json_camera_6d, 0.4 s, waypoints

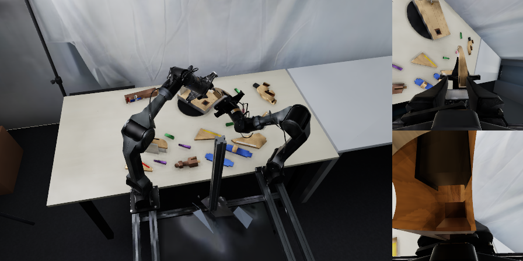R 126 -166 1288, -33 -68 65, 72 -63 -30, 18. L 56 -166 1176, 52 14 84, 70 -64 -32, 37. Camera 1146, 0 -63 -78
{"right": {"position": [0.126, -0.166, 1.288], "rotation": [-0.614, -0.370, -0.698, 0.717, -0.630, -0.297], "gripper": 0.018}, "left": {"position": [0.056, -0.166, 1.176], "rotation": [-0.497, -0.753, 0.431, 0.697, -0.642, -0.319], "gripper": 0.037}}

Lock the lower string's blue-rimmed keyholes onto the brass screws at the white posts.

{"right": {"position": [0.124, -0.163, 1.290], "rotation": [-0.644, -0.331, -0.690, 0.687, -0.646, -0.333], "gripper": 0.004}, "left": {"position": [0.069, -0.164, 1.189], "rotation": [-0.508, -0.748, 0.428, 0.692, -0.650, -0.314], "gripper": 0.036}}
